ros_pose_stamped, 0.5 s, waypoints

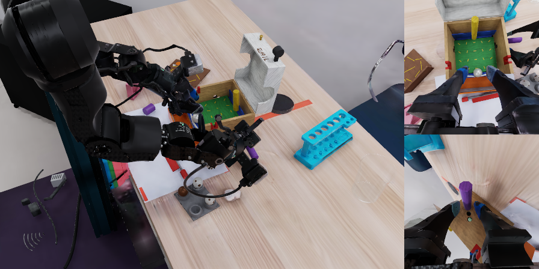R 356 -94 49, 65 42 -63, -72 7 -69, 29. L 282 17 107, 69 -15 -70, -22 -98 -1, 36. Camera -18 -644 771, 29 62 -73, 91 -43 0
right_pose: {position: {x: 0.3556, y: -0.0944, z: 0.0486}, orientation: {x: -0.672, y: 0.604, z: -0.110, w: 0.415}}
right_gripper: {position: 0.0286}
left_pose: {position: {x: 0.2823, y: 0.0169, z: 0.1072}, orientation: {x: 0.917, y: -0.104, z: 0.383, w: 0.040}}
left_gripper: {position: 0.0364}

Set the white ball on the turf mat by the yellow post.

right_gripper: {position: 0.0297}
left_pose: {position: {x: 0.2632, y: 0.0181, z: 0.0982}, orientation: {x: 0.931, y: -0.122, z: 0.341, w: 0.042}}
left_gripper: {position: 0.0377}
